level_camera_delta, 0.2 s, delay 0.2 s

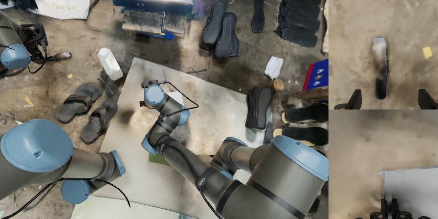R 24 917 72, 1 100 -1, 99 -1 14, 9. L -490 833 304, 0 100 0, 26 0 -97, 77. Camera 949, 10 99 4, 100 -10 0

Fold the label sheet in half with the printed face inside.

R499505500500500500491 L500500500500500500501
